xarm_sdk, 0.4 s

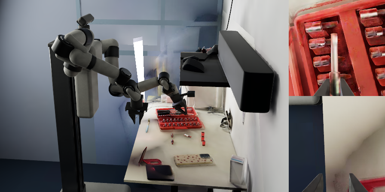R 302 -285 154, 0 17 -99, 100 -1 0, 22. L 538 66 64, 51 5 -86, -6 -99 -9, 9. Camera 489 -1752 825, -10 93 -34, 99 10 0
right.set_servo_cartesian([302.0, -284.8, 153.9, -179.9, -9.5, 89.7])
right.set_gripper_position(208)
left.set_servo_cartesian([538.1, 66.3, 64.0, -173.8, -30.6, -6.6])
left.set_gripper_position(84)

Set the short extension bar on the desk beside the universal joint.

right.set_servo_cartesian([302.0, -284.8, 153.9, -180.0, -9.5, 89.7])
right.set_gripper_position(219)
left.set_servo_cartesian([539.2, 5.9, 64.5, -175.5, -30.5, -17.4])
left.set_gripper_position(0)
